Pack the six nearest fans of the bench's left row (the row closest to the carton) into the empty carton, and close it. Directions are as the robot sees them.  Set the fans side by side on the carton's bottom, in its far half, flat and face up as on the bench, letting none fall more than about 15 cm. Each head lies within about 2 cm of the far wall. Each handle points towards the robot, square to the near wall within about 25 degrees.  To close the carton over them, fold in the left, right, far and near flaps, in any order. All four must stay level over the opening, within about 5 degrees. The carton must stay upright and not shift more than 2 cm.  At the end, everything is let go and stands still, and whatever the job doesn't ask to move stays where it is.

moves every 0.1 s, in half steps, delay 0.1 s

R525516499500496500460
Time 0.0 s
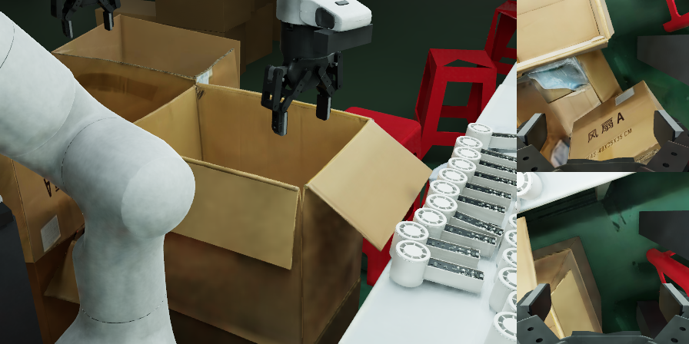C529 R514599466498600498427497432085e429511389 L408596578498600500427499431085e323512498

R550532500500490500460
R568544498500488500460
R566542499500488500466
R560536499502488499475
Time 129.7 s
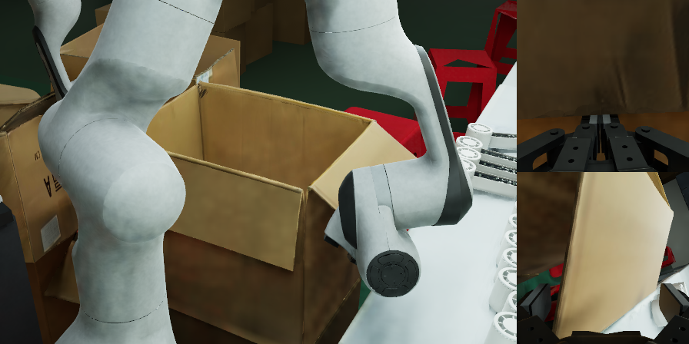C529 R550659498510534593549417525085e502525439 L441694613568551447441495419001e362559599

R506500519499496498500 L501488498
R507494515500496494500 L501488498
R510488505500496492500 L498488501
R506486498500496494500 L495492504
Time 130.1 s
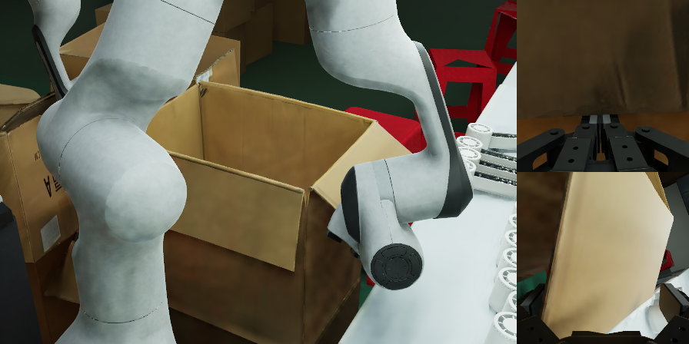C529 R551658501509534594546415526085e502525440 L441693612568550447441495419001e362558599

R505482494502494493500 L491498505
R505482494502494493500 L488500508501500504499
R507482494502496493500 L484498509504500507499
R507482494500496494500 L479494513505500511499
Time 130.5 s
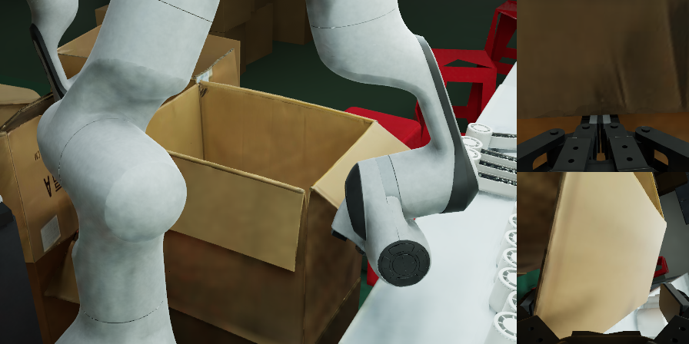C529 R553654500508533594540412527085e501524438 L438693614567552448442494419001e361556598

R507480494500496494500 L477492513506500513499
R505480494500494494500 L475492514506500513499
R505480494502494493500 L475492514507500510499
R505480494502494493500 L473492514505502509499
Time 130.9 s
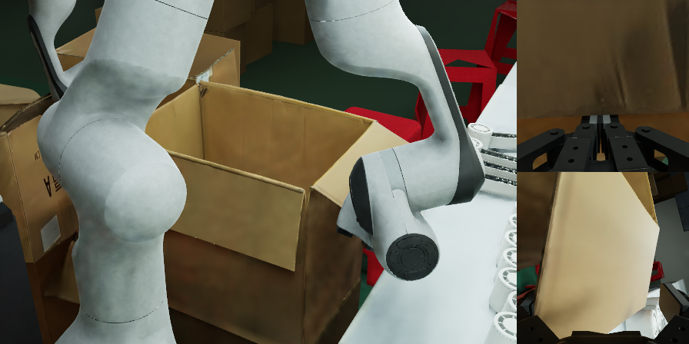C529 R554651499506532595536411528085e499522437 L434691616564559450442493419001e362552596

R505480494502496493500 L470490517505502509499
R503480497500496494500 L468488518505500509499
R501478498500494494500 L466482519504500507499
R501480496500494494500 L464480519504500507499
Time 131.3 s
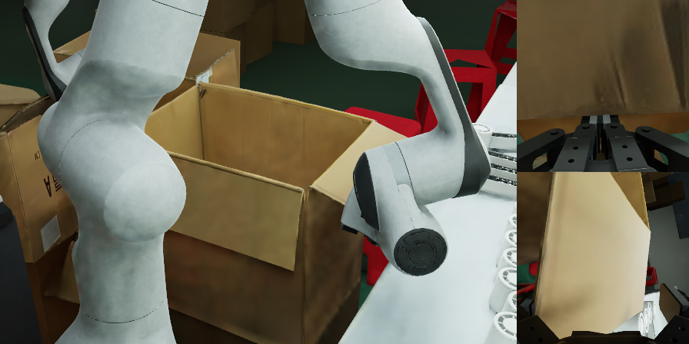C529 R554647498505531595530409528085e498520435 L427689620560564452443493418001e361548594

R501480498500494494500 L459474523502502506499
R501480498500494494500 L455468524502500506499
R499478498500492494500 L455458524501500502499
R501478498498492494500 L457456523
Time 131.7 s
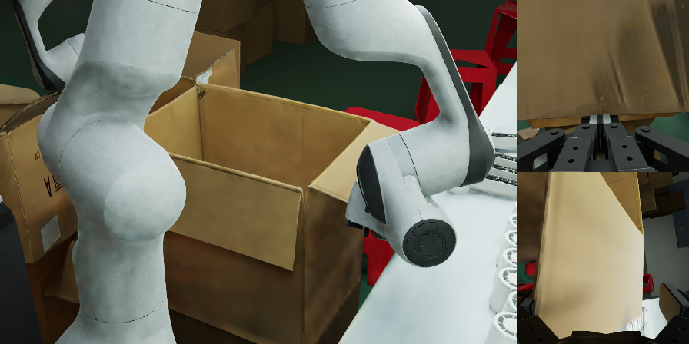C529 R555643498502531595524408529085e496518433 L418684625557567454443492418001e359543592

R501480498499494496500 L462452520497502497499
R501484498499496496500 L469456516496502495499
R499488498 L476464511
R499490498499496498500 L485472507499500496499
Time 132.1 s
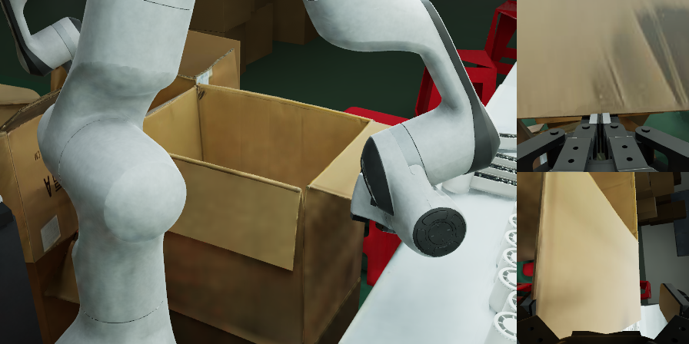C529 R555639498500531595520407531085e494517432 L411674629559565452443493418001e355538589

R499492498 L489476505
R499494498501496498500 L491480505
R500494500 L493484504498502499499
R500494500 L496488501
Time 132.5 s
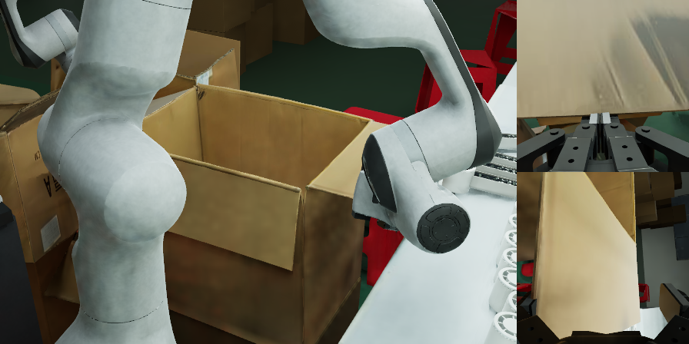C529 R555637497499531595518406531085e493516431 L408669630560564452442493419001e353535587

R500496500 L496488501
R500494500 L495488504499500498499
R500494500499498498500 L495486504
R499494498 L495490504
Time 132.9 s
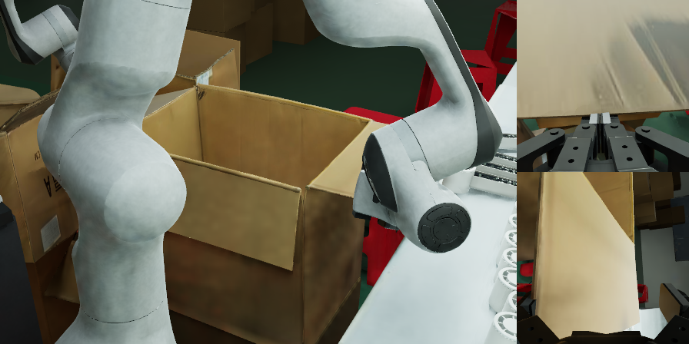C529 R555637497498531595517406531085e493516431 L407666630561563451442493419001e352534587

hold
hold
hold
hold
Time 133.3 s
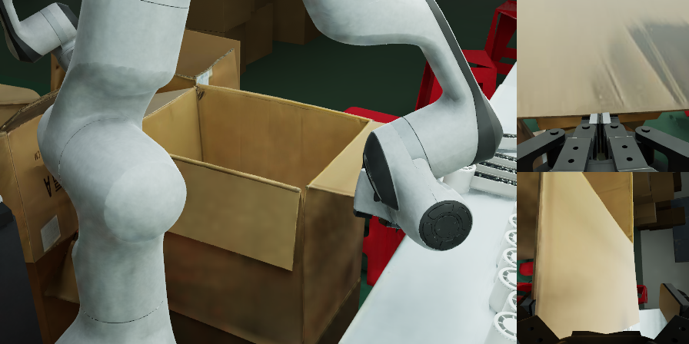C529 R555636497498531595516406531085e492515430 L407665631561562451442493419001e352533586

R491464505498488499500 L494454502499500498499
R484426509494478495500 L487406504
R479400519489474497500 L494368493501498496499
R471410523485476500500 L507374483503496497499
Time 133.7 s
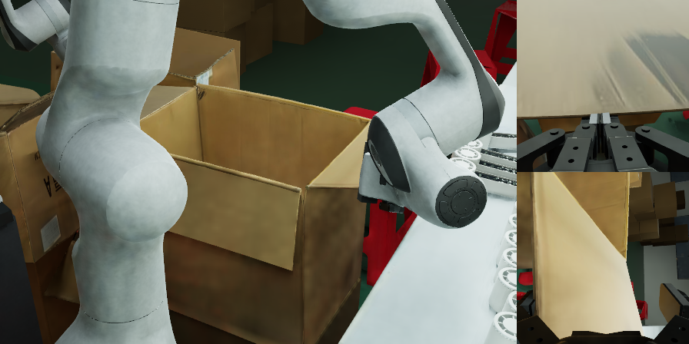C529 R552624499487535593510407536085e485511427 L405648632562561451442494419001e351526578

R457432532482478503500 L526398467508492498499
R454438535480480504500 L536402460509490495499
R457452532482486503500 L542418458506494500499
R464464527487490504500 L538438472506498505499
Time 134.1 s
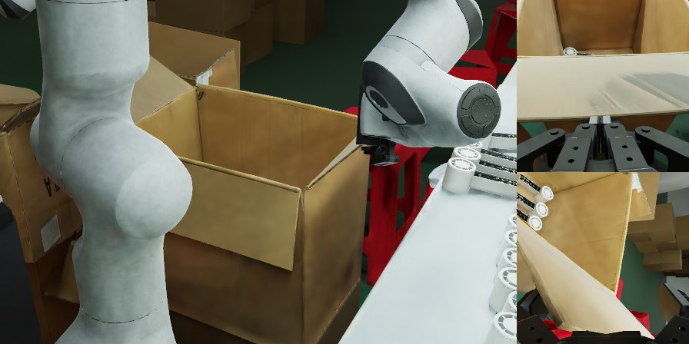C529 R544612505474544586506412547085e474507421 L411630626566562457446499416001e352514563

R467478522489492503500 L536452481
R476484516492494502500 L523466487
R471484521490496503500 L527468479501498504499
R465488523489496503500 L538466474504498505499
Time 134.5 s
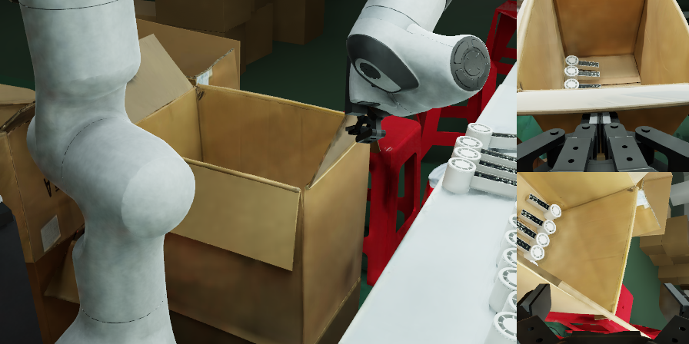C529 R538607510469550581505416554085e469505419 L417620621564564459446500416001e354509552

R453488531487494504500 L555458467504500507499
R452488535489494503500 L557466466504500507499
R455494530489496503500 L553480469504500505499
R457496530487496504500 L553486469504498505499
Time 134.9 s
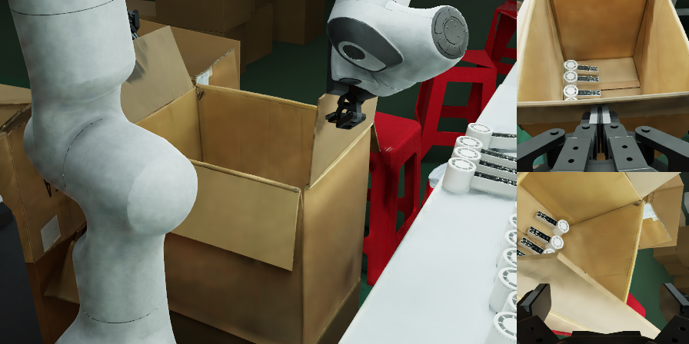C529 R527604517463556574506421562085e465504418 L429612614561568460445500416001e356506542

R455502530486498502500 L559488466504498505499
R455508532488500502500 L560490465504498505499
R457516530488500502500 L559496468504498505499
R457518530489500503500 L557508468504498505499
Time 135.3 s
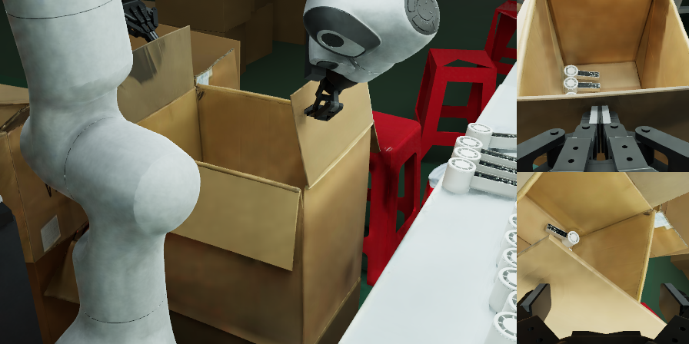C529 R519605522461561569506427568085e463504418 L440610607559571462446500416001e358505538

R461520531489500503500 L558516470504500505499
R461524531490502503500 L558524470504500505499
R463532530490502503500 L558530472504498505499
R464536527490504503500 L557534474504498505499
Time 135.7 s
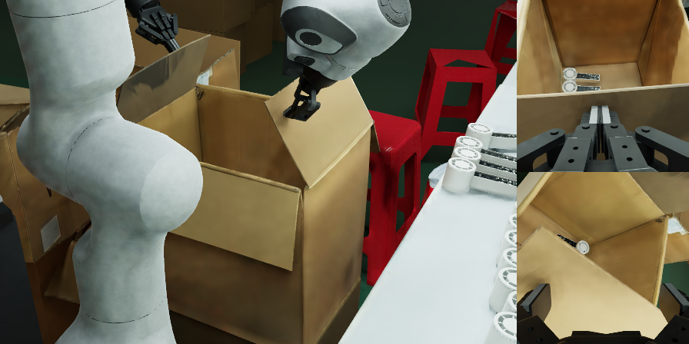C529 R510609528460565564508433573085e462504420 L452613600556574464446500416001e361505537

R468538526491504505500 L553538476
R470542526493506504500 L550544479504500505499
R473544523493506504500 L547550482504500505499
R475546522492506502500 L545552482504498507499
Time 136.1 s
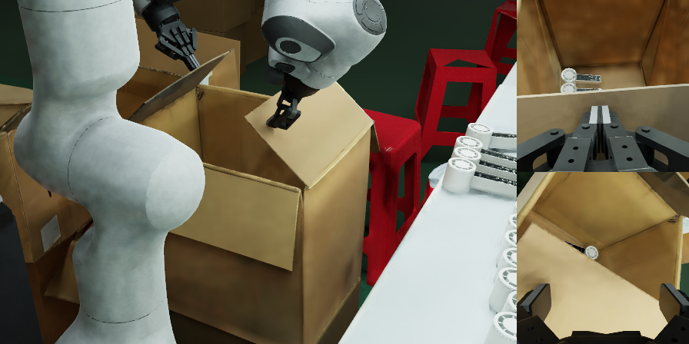C529 R503617533460568561513438577085e464505425 L463621595554577465446500416001e365507542

R479548519495506504500 L539558484504498505499
R482550518497506503500 L533562490504500505499
R488548514497506503500 L527558492
R493532512 L518538499503500503499
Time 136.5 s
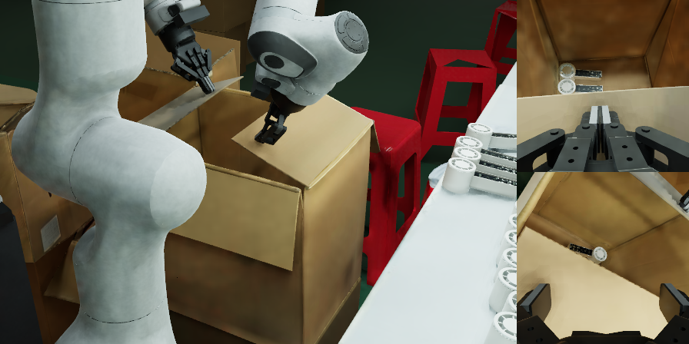C529 R499628536460569560518442579085e466507431 L470633591551580467446499416001e370510548

R497524511499504502500 L511530501
R498524507 L508528500
R499530504497504503500 L506536500
R498524507 L507530502501500502499
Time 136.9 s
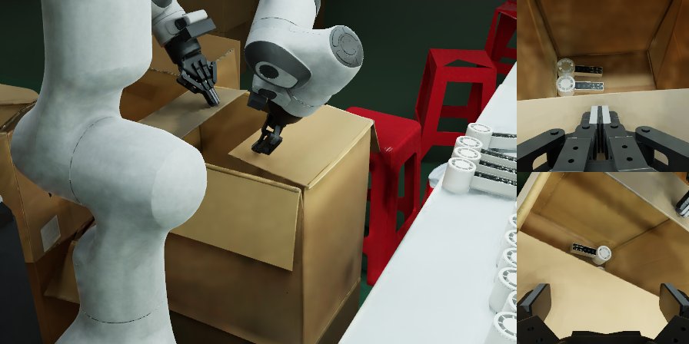C529 R498633537460570560521443580085e468508436 L472640590549581468446500416001e373513553

R500514506499502502500 L507518502
R499512504 L506514500
R499514504501502502500 L505516503
R499514504 L503518503
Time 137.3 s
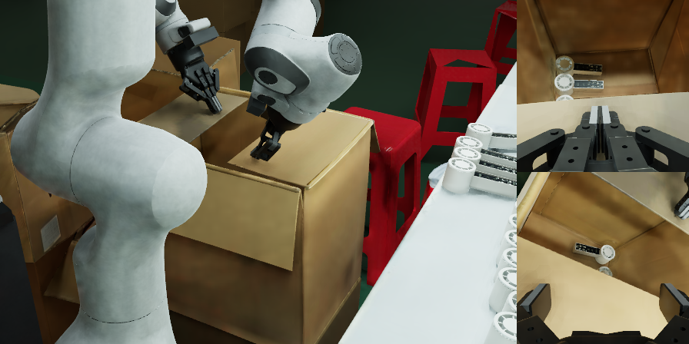C529 R498636538460570559523445580085e470509438 L473643590549581468446499416001e375515556

R499514504501502502500 L503518503
R499512504 L503514503502500501499
R499506504 L503508503
R501502504
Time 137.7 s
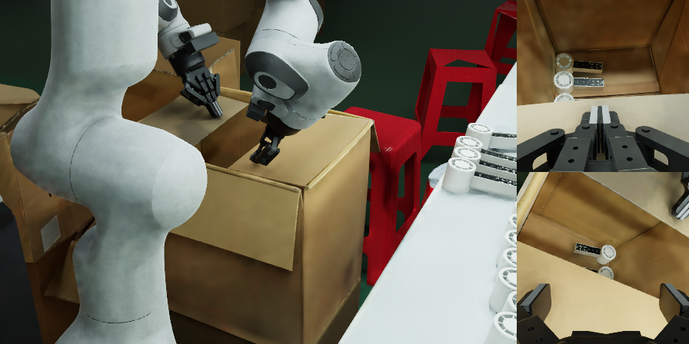C529 R497639538460569560524445580085e470510440 L474646590548582469446500416001e376516558

hold
hold
hold
hold
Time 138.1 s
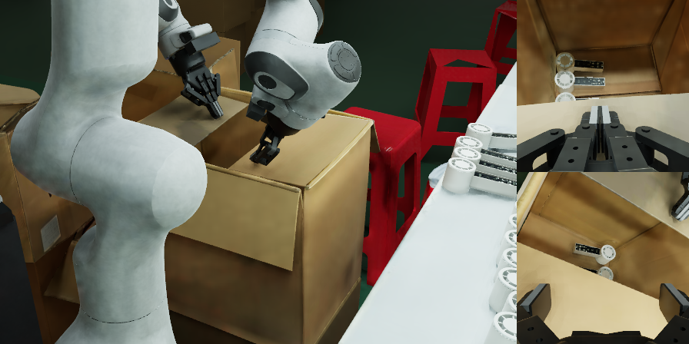C529 R497639538460569560524445580085e470510439 L474646590548582469446500416001e376516557

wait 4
R515472468498502501500 L476460511
R532442434497504503500 L453418525
R538446418496506507500 L437406527500500500540
R528474427495506512500 L441432518498500501540
R523508443491506513500 L451462511498500501540
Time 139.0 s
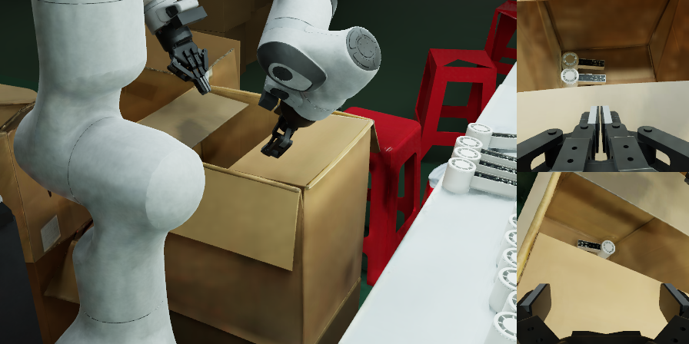C529 R504630527461569561529447579085e467506430 L466632595549582470447500416007e369510548

R516502464492504509500 L467472508500500500540
R522494456495506510500 L461460510500502500540
R523500445492508515500 L454462508500502500540
R531506430493510517500 L441456518500500500540
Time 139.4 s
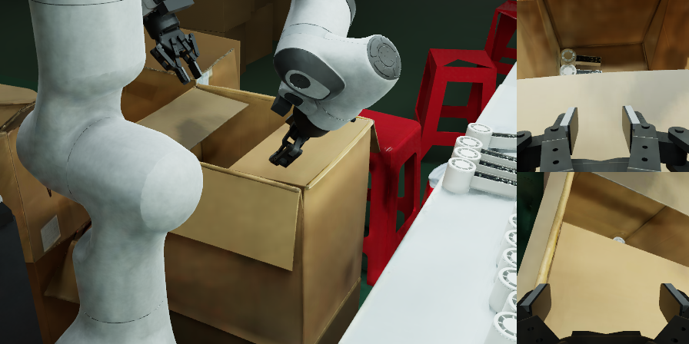C529 R509631518458569559537454580085e468506427 L458625597548582469446500416040e365507542

R534506431492510515500 L439452518500500500540
R527510438490510516500 L445454510500502500531
R523514439490508516500 L447456512500502500523
R524526442492510515500 L444456515500500500515
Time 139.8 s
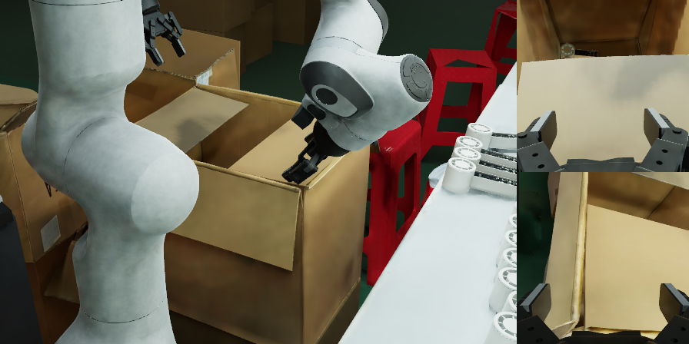C529 R515633504455568559548463579085e471506425 L447616601548582469446500416074e360505534

R521538446492510515500 L444454515498500499507
R515546452492510515500 L445454512
R508554464493508512500 L445454512
R505560474496508507500 L446454514
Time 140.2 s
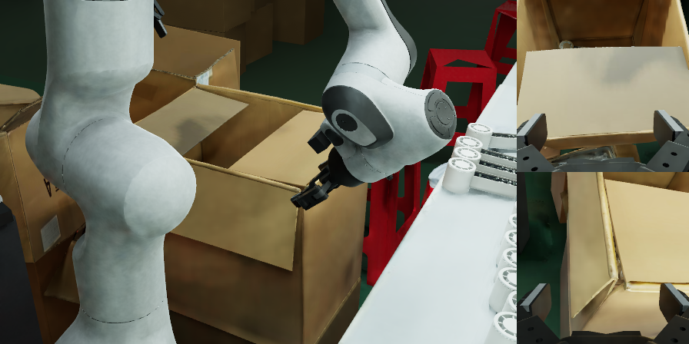C529 R520642493453566558558473577085e478509428 L435607605549582469447500415084e356504528

R499566482496508507500 L446454514
R495568489495506506500 L457464511
R494566495497504505500 L471476507
R490568501499506502500 L478482504
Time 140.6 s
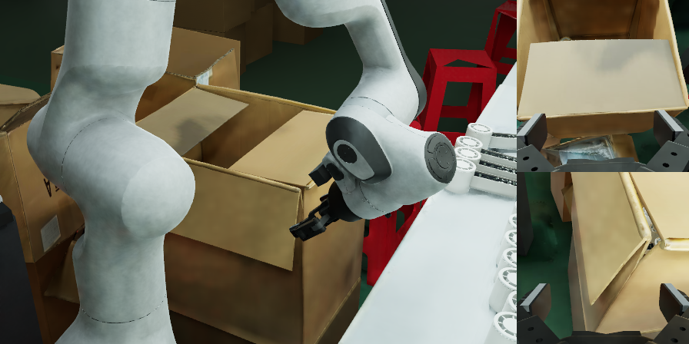C529 R519655489453566559563479575085e486514435 L426599608549582469447500415084e354503523

R489572499499506502500 L486488502
R489568499499506502500 L493492498
R494560500 L501500496
R496540501498502501500 L501500496
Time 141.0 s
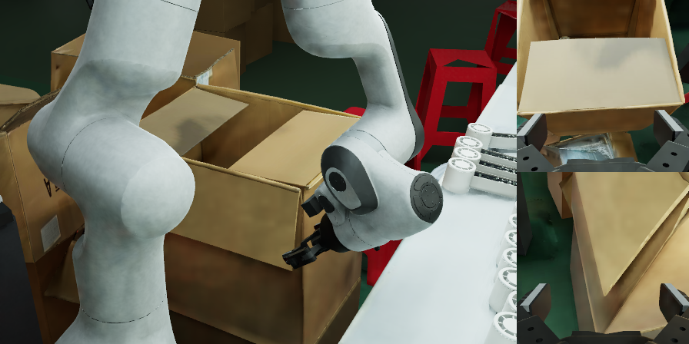C529 R517670489454566560566481572085e494521442 L424597609549582469446499416084e353503523

R496530501498504501500
R496526501
R496530499
R498526499499502502500
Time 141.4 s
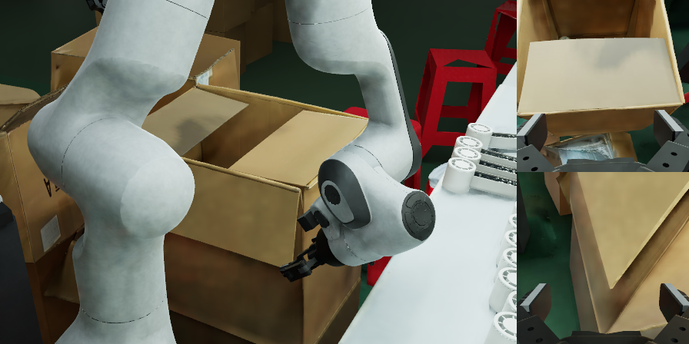C529 R516677489455566560568482571085e498526446 L424597609549582469446499416084e353503523

R500516500
R498512501
R498514499
R498516501
